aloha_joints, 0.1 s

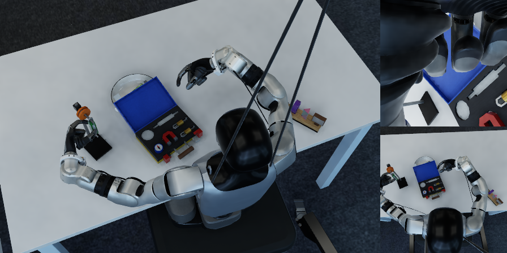R joints -77 -30 50 31 38 48 51, 335 39 233, -45 89 -2, 75 37 -54, 43, tips -38 67 132, -37 123 131, -32 75 77, -47 78 73, -57 80 60. L joints -13 42 48 35 3 0 -66, 301 346 180, 40 -92 1, 91 40 -5, 31, tips 13 75 132, 11 119 131, 14 82 77, 29 84 75, 42 84 66. Camera -418 243 1305, 49 -14 -86, -28 -96 0
[-0.220, 0.732, 0.836, 0.604, 0.046, 0.002, -1.146, 0.36, 0.013, 0.075, 0.132, 0.011, 0.119, 0.131, 0.014, 0.082, 0.077, 0.029, 0.084, 0.075, 0.042, 0.084, 0.066, -1.336, -0.523, 0.869, 0.537, 0.666, 0.845, 0.896, 0.51, -0.038, 0.067, 0.132, -0.037, 0.123, 0.131, -0.032, 0.075, 0.077, -0.047, 0.078, 0.073, -0.057, 0.080, 0.060]

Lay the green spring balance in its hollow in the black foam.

[-0.218, 0.728, 0.831, 0.592, 0.050, 0.013, -1.143, 0.00, 0.014, 0.081, 0.129, 0.012, 0.110, 0.128, 0.014, 0.082, 0.077, 0.029, 0.084, 0.075, 0.042, 0.084, 0.066, -1.336, -0.523, 0.869, 0.537, 0.666, 0.845, 0.896, 0.54, -0.038, 0.067, 0.132, -0.037, 0.123, 0.131, -0.032, 0.075, 0.077, -0.047, 0.078, 0.073, -0.057, 0.080, 0.060]
